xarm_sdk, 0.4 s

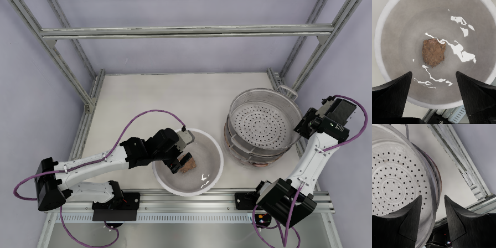R 225 -452 235, 60 -23 -77, -52 -84 -15, 40. L 151 39 159, 37 -54 -76, -83 -56 0, 84. Camera -165 -16 953, 51 2 -86, 1 -100 -2
right.set_servo_cartesian([225.4, -452.5, 235.3, -168.7, -38.7, -38.7])
right.set_gripper_position(401)
left.set_servo_cartesian([151.4, 38.6, 158.9, 180.0, -40.7, -55.6])
left.set_gripper_position(844)

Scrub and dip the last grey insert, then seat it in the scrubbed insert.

right.set_servo_cartesian([196.3, -437.3, 310.0, -168.9, -39.2, -37.4])
right.set_gripper_position(402)
left.set_servo_cartesian([151.4, 38.7, 158.7, 180.0, -40.6, -55.6])
left.set_gripper_position(850)
